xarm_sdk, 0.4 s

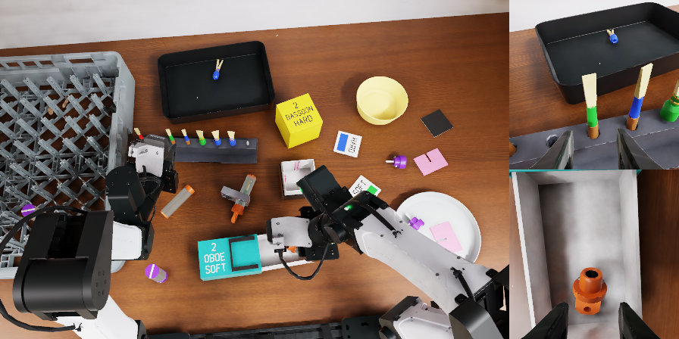R 188 -84 54, 2 34 -94, 100 3 3, 33. L 410 182 76, 90 -29 -33, -31 -95 -1, 28. Camera 21 11 915, 36 -2 -93, -8 -100 -1
right.set_servo_cartesian([187.6, -84.0, 53.6, 178.1, -19.9, 92.2])
right.set_gripper_position(296)
left.set_servo_cartesian([410.2, 182.1, 76.4, -178.8, -70.8, -19.1])
left.set_gripper_position(257)

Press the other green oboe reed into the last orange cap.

right.set_servo_cartesian([183.9, -80.0, 34.7, 180.0, -19.7, 91.0])
right.set_gripper_position(307)
left.set_servo_cartesian([424.1, 179.4, 63.3, -179.3, -70.0, -17.8])
